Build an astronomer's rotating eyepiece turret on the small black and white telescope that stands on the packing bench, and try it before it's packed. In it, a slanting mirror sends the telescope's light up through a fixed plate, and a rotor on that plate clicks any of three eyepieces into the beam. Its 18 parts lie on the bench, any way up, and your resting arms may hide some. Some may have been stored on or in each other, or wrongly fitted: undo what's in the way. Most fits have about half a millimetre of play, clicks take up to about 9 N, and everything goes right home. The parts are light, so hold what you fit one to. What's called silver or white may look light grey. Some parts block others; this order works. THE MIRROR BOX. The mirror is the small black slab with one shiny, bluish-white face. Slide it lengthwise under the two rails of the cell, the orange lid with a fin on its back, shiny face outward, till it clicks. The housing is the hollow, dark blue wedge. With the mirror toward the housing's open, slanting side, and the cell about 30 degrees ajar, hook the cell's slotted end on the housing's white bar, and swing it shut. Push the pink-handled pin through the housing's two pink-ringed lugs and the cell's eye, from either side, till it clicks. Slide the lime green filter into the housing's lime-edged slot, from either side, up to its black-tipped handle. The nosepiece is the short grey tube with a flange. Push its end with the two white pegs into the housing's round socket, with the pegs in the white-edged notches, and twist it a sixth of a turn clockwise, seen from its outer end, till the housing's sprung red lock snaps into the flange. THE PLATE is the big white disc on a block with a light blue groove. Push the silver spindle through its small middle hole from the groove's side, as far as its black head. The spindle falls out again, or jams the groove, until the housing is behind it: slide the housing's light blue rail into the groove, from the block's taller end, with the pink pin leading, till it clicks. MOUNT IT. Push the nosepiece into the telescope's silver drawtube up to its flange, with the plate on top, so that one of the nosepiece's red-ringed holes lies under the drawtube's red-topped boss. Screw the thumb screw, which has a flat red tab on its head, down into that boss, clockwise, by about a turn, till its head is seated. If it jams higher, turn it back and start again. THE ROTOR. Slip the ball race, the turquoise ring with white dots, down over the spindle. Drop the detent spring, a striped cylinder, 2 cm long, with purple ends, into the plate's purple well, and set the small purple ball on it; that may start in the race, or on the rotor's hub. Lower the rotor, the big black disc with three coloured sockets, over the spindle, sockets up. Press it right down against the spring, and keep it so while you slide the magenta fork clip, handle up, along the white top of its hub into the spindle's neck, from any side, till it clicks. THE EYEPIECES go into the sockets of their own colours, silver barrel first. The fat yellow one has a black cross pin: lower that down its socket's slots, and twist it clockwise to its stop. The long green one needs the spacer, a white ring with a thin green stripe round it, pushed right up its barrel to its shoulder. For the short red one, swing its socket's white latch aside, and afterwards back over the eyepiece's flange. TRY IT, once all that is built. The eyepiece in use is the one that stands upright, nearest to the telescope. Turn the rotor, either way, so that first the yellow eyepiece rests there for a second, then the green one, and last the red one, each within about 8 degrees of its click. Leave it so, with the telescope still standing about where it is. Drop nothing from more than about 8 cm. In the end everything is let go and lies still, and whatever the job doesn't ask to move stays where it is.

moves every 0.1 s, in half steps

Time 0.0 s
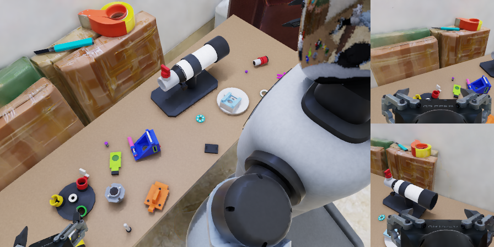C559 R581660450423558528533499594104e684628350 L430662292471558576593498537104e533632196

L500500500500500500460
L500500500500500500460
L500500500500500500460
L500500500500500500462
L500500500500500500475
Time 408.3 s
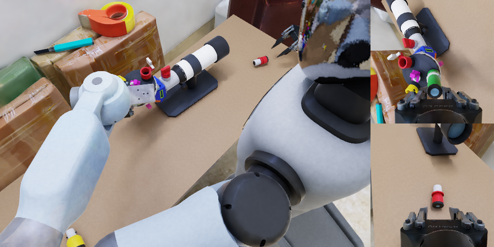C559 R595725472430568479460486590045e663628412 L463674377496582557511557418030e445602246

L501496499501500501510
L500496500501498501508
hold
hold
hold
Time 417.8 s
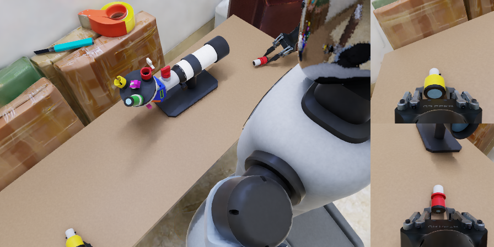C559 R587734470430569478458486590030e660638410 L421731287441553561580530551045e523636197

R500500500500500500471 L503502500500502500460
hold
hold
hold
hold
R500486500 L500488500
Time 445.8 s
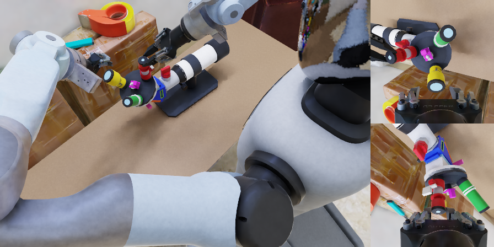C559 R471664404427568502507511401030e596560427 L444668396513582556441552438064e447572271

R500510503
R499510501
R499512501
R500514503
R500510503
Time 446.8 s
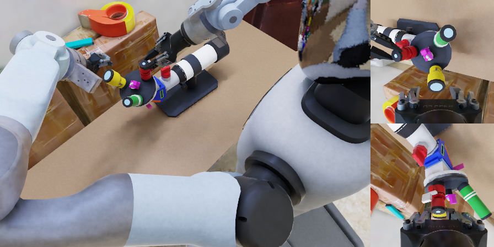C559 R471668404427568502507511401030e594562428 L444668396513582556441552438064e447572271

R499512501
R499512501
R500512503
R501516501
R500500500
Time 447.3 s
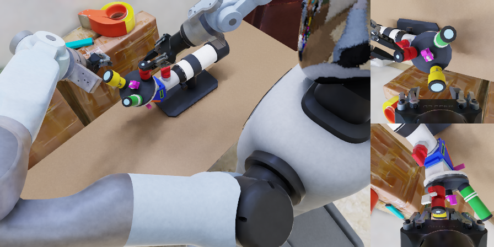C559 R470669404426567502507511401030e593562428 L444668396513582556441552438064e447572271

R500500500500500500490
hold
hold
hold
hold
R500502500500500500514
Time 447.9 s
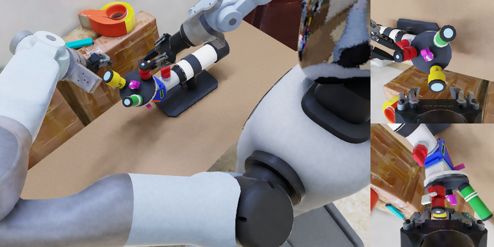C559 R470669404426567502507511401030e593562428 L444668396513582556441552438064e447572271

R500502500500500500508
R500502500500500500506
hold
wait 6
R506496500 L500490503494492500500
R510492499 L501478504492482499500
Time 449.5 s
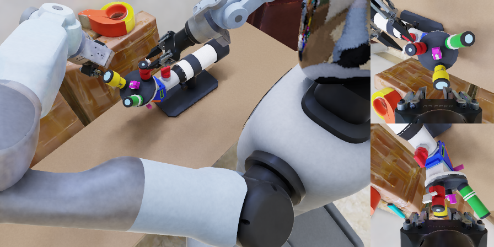C559 R473667404426567502507511401038e597561428 L446663398505587548457545422035e452563278

R521488503499502499500 L519486518490482498466
R525490507 L518490514490482498477
R526490512497504500500 L516492515490484498490
R525492510 L516492515490486498500
R522500513496504498500 L515492514492486497500
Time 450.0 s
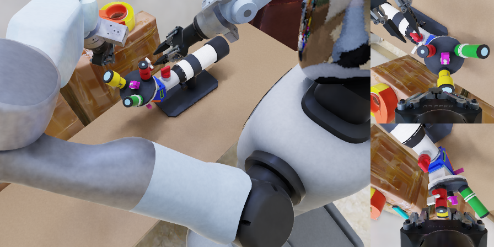C559 R479665407426568503504509400038e606561428 L451661401500592539472537411000e456558288

R520506517494506500500 L518492514492486497500
R519508521494506500500 L516494512492484497500
R519508521494506500500 L518494514490484498500
R512504513 L512496511494490500500
R512504516497504500500 L512494511496492498500
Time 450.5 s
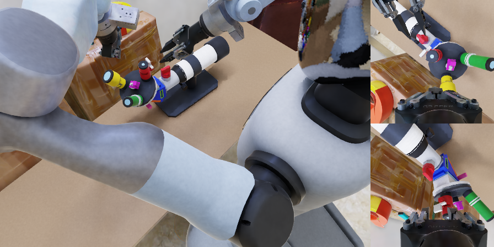C559 R483667411427568504499505400038e611564428 L455659403498595532484531406000e459555295

R514504519496504498500 L515496508493486495500
R518508524496506498500 L519494512492486497500
R516506524496506498500 L521496511490486498500
R512504516 L512498508493490498500
R510502518497504500500 L514498509495490497500
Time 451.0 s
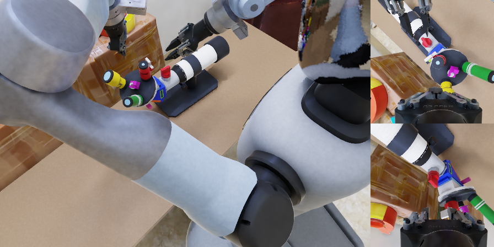C559 R487669416428570504496501400038e615566429 L459658405497597525496525403000e462554302

R514504519497506500500 L515498508493486495500
R518508524494508500500 L521496511492486497500
R518508524494506500500 L519494510492484497500
R510504518 L512496508495490497500e496512517
R510502518497504500500 L514500509495490497500e492516518
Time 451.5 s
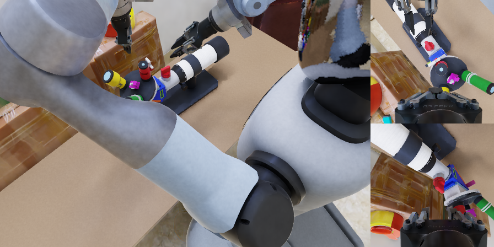C559 R491671420429570504491498400038e619568429 L462657407498598518507518402000e464554307

R513504518497506500500 L518504508493488495500
R514506522496506498500 L522504510493488495500
R513504518496504498500 L516502509495488497500
R510502518497504500500 L515502508495490497500
R509502513 L511502506495492497500e492518515
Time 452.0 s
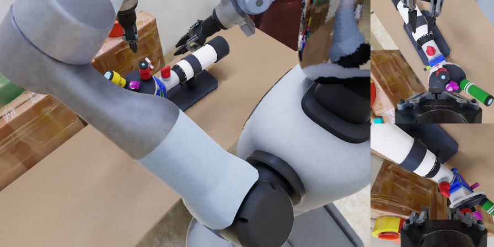C559 R494673424430571505487494401037e623570429 L466658408499599511519511403000e465556313

R506502510500504500500 L508508506496494498500e485522510
R505500512497504500500 L508512506
R505500509 L507514505499498499500
R506500510 L505512503499496499500
R505500509500502500500 L505512503
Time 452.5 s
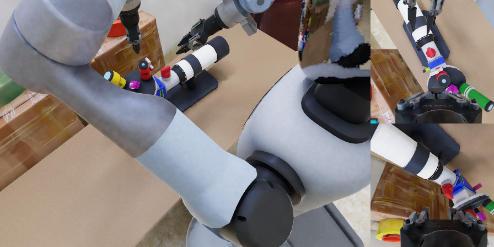C559 R496674426430571505486493401037e625571429 L468660409500600509523509403000e464559315

R504500507 L505510503
R504500507499504499500 L505512503499498499500e487520506
R504500507 L507512502e487522506
R504498507 L505510503499496499500
R505500509499502501500 L503508503
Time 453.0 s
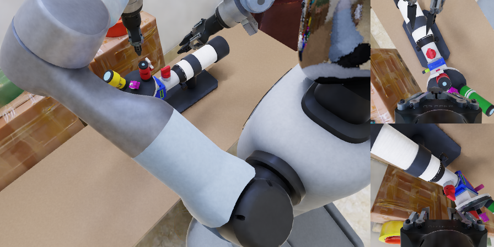C559 R497675427431572506484493402037e626571429 L469662409500600509525508403000e462562316

R505500509 L505510503499498499500
R502500509 L507512502
R502498509499502501500 L505510503499496499500
R504500507 L505510503e490518506
R502500506 L505510503e488520505
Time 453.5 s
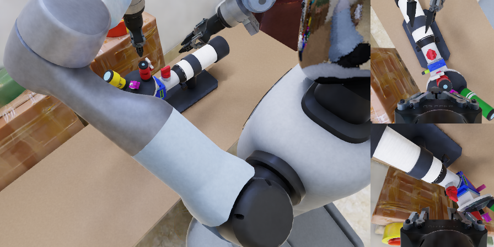C559 R498675429430572506482491402037e628573429 L470664410500600507527507404000e462563318

R501498504 L504506502
R500496503
R499496501
R499496501
R499496501
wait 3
L500504500
L500508500
L501510501499498499500
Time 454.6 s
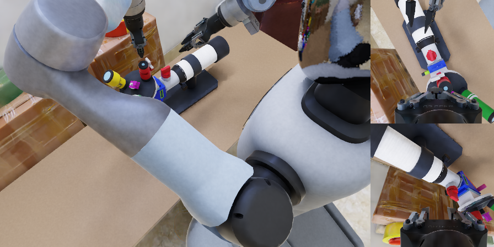C559 R499675429430571506482491402037e628573429 L470666410501600507527507404000e461565318

L501510501
L501510501
L503512500
L503512500
L503514500
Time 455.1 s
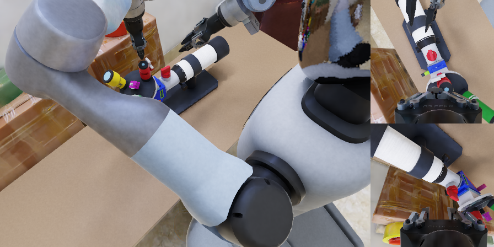C559 R498675429430571506482491402037e628573429 L470668411501600507528507404000e460567319

L503514500e491516502
L503514500e490516501
L506510500
L503506500
L501508501
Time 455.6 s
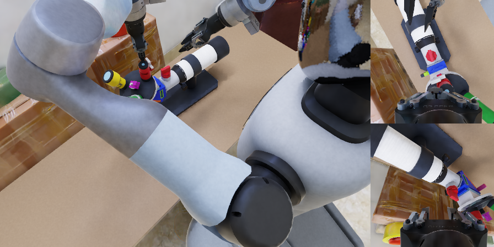C559 R498675429430571506482491402037e628573429 L470670411501600507528506404000e459569319

L501510501
L501512501
L500508500
L504504502
L507502505
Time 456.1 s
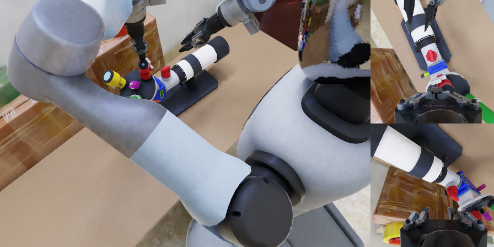C559 R498675429430571506482491402037e628573429 L470672411501600507528506404000e459570320

L509502508
L511500509
L508500506e497508503
L508500506e497510503
L509500508
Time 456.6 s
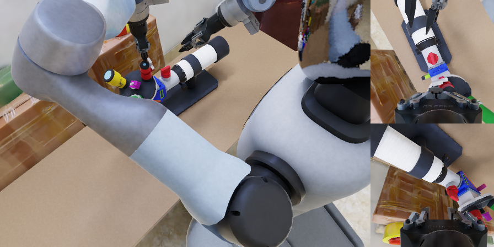C559 R498675429430571506482491402037e628573429 L472672412501600507528506404000e459571321

L508498506
L510500505
L511500506
L510500505
L512500505
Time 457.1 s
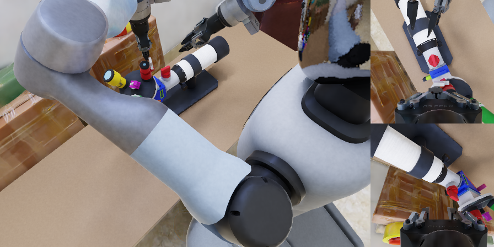C559 R498675429430571506482491402037e628573429 L473672413501600507528506404000e459571322

L512500505
L511500504
L511500504
L513500502
L513500502
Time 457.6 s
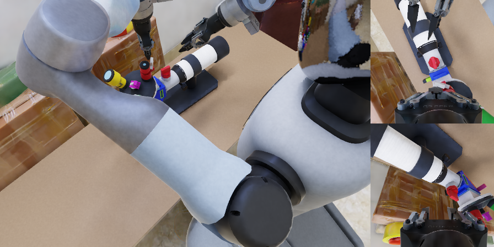C559 R498675429430571506482491402037e628573429 L474672414501600507528506404000e460571322

L514502501
L516502500
L516500500
L516500500
L516500500
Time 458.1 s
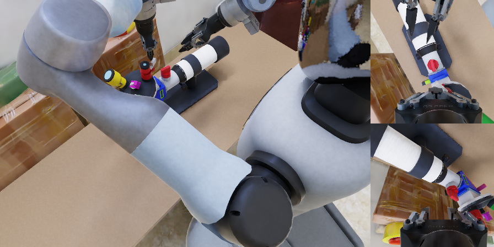C559 R498675429430571506482491402037e628573429 L477672414501600507528506404000e460571323

L514498498
L510498499
L506498500
L504498502
L504498502
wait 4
L501484499
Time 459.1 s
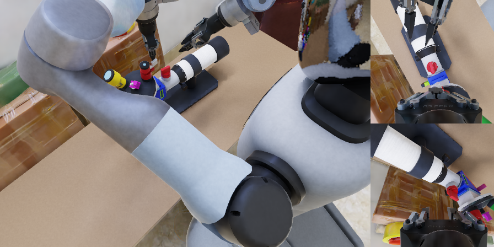C559 R498675429430571506482491402037e628573429 L478671413501600507528506404000e460570322

L500468497
L490442501507500493500
L479428503513500488500
L466448501512498487500
L467478499509500489500
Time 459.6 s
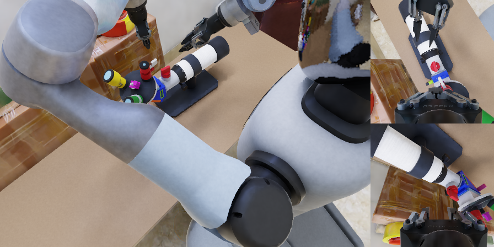C559 R498675429430571506482491402037e628573429 L475659413509599514527511404000e457568315

L468496497506500489500
L468498497508498488500
L468498497508498488500
L476498497505498493500
L479508494505500493500e492504485
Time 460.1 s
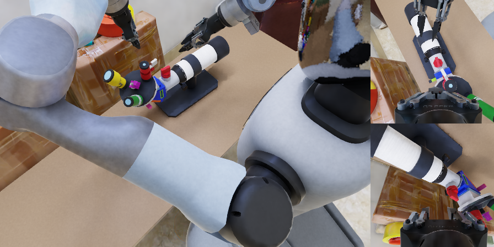C559 R498675429430571506482491402037e628573429 L469659413517597519528514405000e452572309

L481514490505502490500
L468518485503498492500
L474518488502498490500
L479518489502500490500
L479516489503498492500
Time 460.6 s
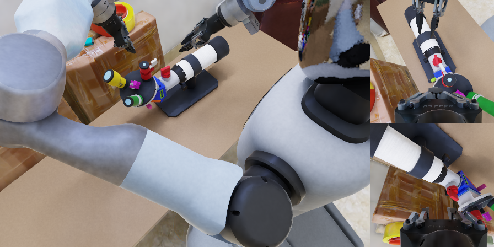C559 R498675429430571506482491402037e628573429 L465662411525594522527515405000e450575305

L482514492503498495500
L490516495
L497518497
L499518499
L497518497
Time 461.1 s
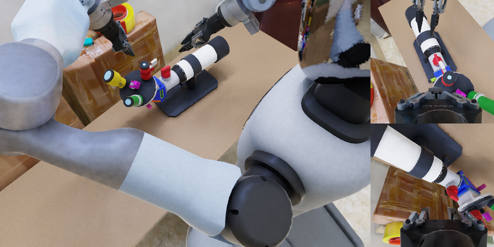C559 R498675429430571506482491402037e628573429 L464664411527593524528516405000e448577304

L497516497
L497516497499500499500
L499516499
L497514500e502498506
L497514500e502496506
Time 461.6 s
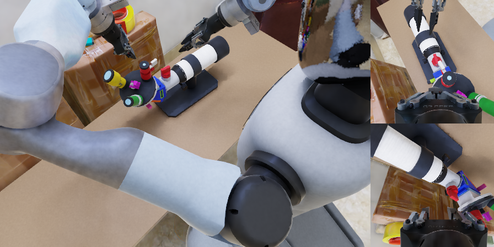C559 R498675429430571506482491402037e628573429 L465667411528593523528516405000e448578304

L496512498
L497510500
L500512500
L501516499
L500516497
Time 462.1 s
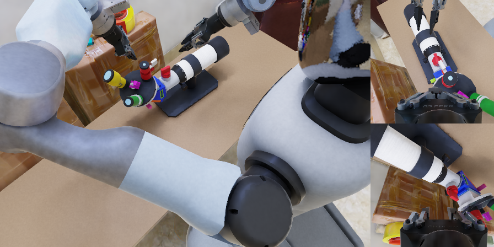C559 R498675429430571506482491402037e628573429 L465669411528593524528516405000e448578305

L500514497
L497510497
L497508497
L496506498
L496506498
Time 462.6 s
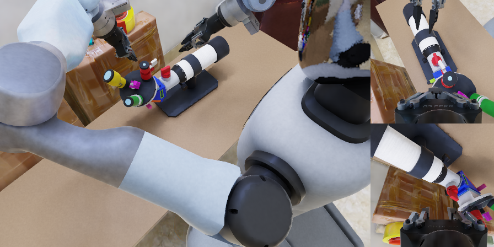C559 R498675429430571506482491402037e628573429 L465670411528593524528516405000e448578305

L496504498
hold
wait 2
L504512502
L508522503
L513526502
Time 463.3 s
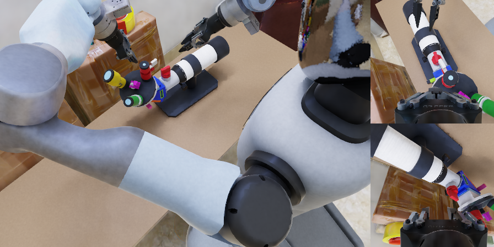C559 R498675429430571506482491402037e628573429 L466673412527593524529516405000e448579306

L514526504499500499500
L514528504
L514526504
L513514497
L516504491
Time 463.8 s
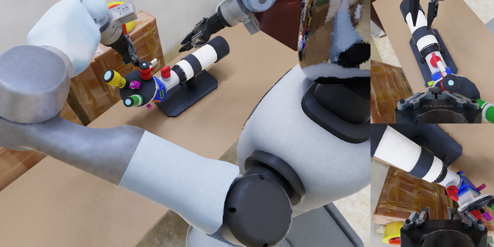C559 R498675429430571506482491402037e628573429 L469678412528593523529515405000e448581307

L519500486
L521498481
L527498479
L521498484
L522498480
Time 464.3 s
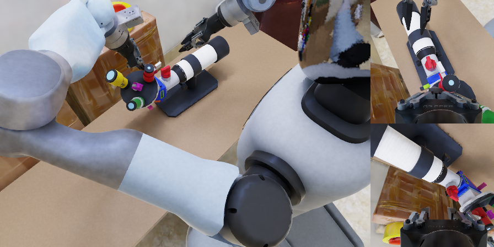C559 R498675429430571506482491402037e628573429 L472678409527593524529516406000e447580304

L526500475
L527502470
L518500481
L515500481
L514502477
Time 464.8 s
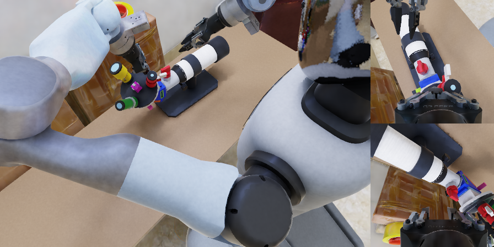C559 R498675429430571506482491402037e628573429 L476679404527593523529515405000e446579301

L514504471
L513504470
L512504468
L509506471
L506508471
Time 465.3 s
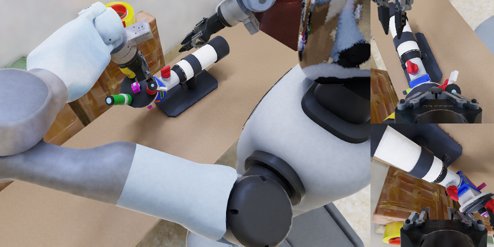C559 R498675429430571506482491402037e628573429 L478680397527593524529515405000e445579295

L500508470
L499508466
L499506477
L498506480
L494508478
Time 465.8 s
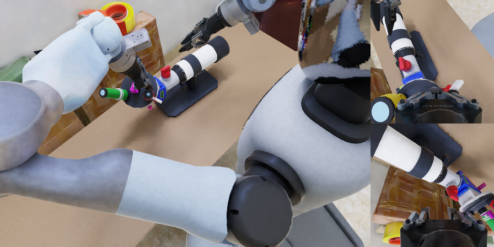C559 R498675429430571506482491402037e628573429 L477682392527593524529516405000e444580290

L492510475
L493510477
L497506484
L494506484
L494506484
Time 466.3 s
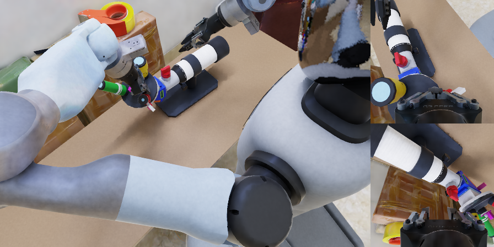C559 R498675429430571506482491402037e628573429 L475683389527593524529516406000e444580287

L490508482
L493508483
L492508485
L494506487
L495506488
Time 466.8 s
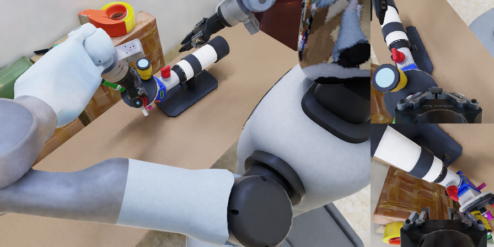C559 R498675429430571506482491402037e628573429 L473685387527593524529516405000e443581285

L494506487
L494506490
L493504493
L492502494
L490502495
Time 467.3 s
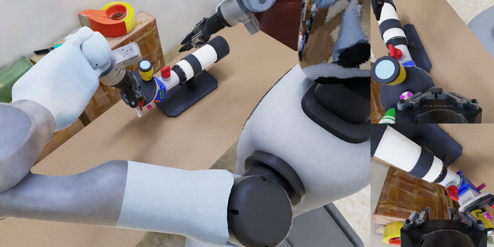C559 R498675429430571506482491402037e628573429 L472686385528593523528515405000e443581284

L490502495
L497502497
L503500497
L509498498
L508498501
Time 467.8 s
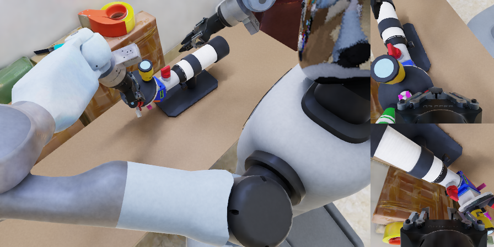C559 R498675429430571506482491402037e628573429 L472686384527593523529515405000e443581283

L507496502
L504496502
L503496503
L503494503
L503494503
L501496501
hold
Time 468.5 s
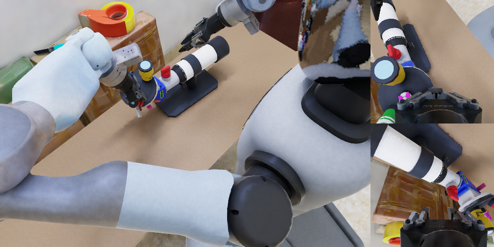C559 R498675429430571506482491402037e628573429 L472686384528593523529515405000e443581283

hold
hold
hold
hold
hold
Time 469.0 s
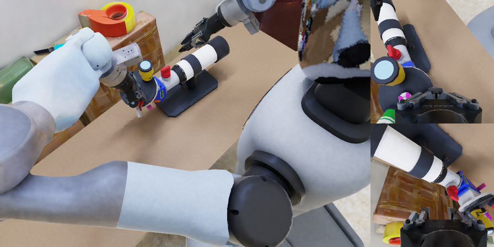C559 R498675429430571506482491402037e628573429 L473686384528593523529515405000e443581283

hold
hold
hold
hold
hold
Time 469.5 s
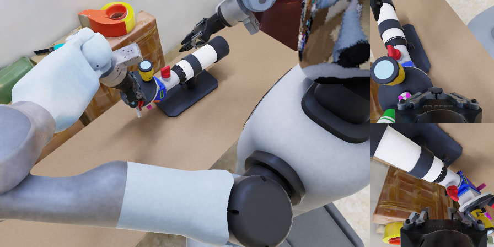C559 R498675429430571506482491402037e628573429 L472686384528593523529515405000e443581283

L497504497
L495510494501500499500
L485514489
L477518486
L472516487
L467518487
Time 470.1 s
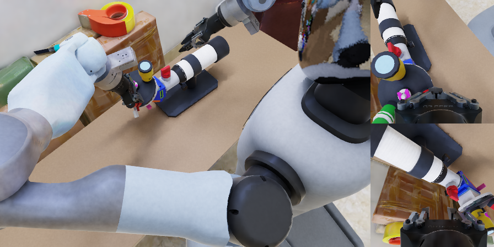C559 R498675429430571506482491402037e628573429 L470687383529592525528517405000e443583281

L461520486
L467518489
L471512494
L468512497
L466512498
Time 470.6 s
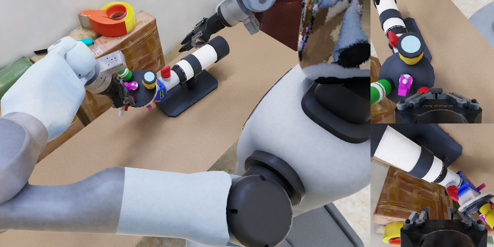C559 R498675429430571506482491402037e628573429 L463689383529593525528516405000e442584281

L469512501
L469512504
L467512505
L468510509
L469508514
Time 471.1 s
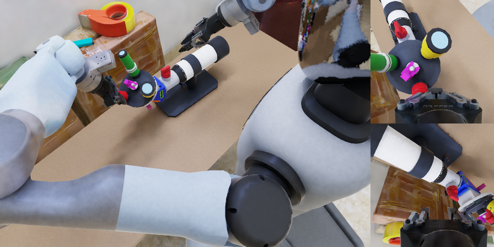C559 R498675429430571506482491402037e628573429 L457690384529593524529516406000e442585282

L472506517
L481504514
L485500516
L486500518
L486500520
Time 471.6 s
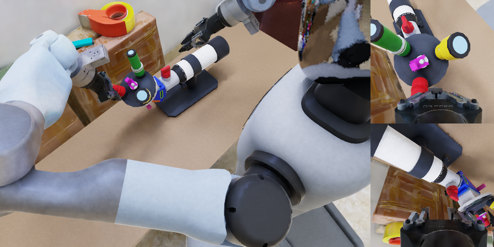C559 R498675429430571506482491402037e628573429 L452690389528593524529516405000e442586287

L486500518
L492500512
L492500512
L495500512
L494500514
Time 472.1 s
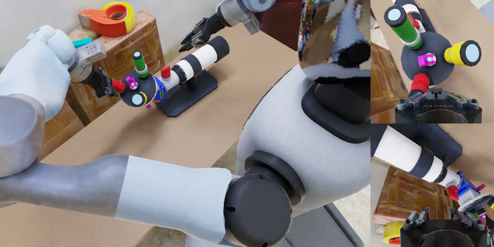C559 R498675429430571506482491402037e628573429 L449689392528593524529516406000e442586290

L495500512
L496500511
L496500511
L498502507
L499502508
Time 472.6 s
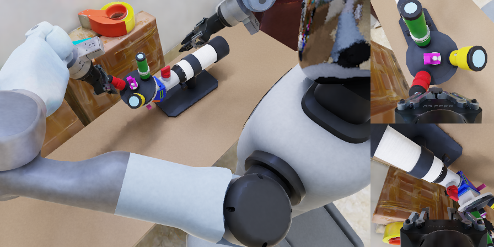C559 R498675429430571506482491402037e628573429 L448689394528593524529516406000e442586292

L501500510
L501500510
L499500508
L499500508
L501500507
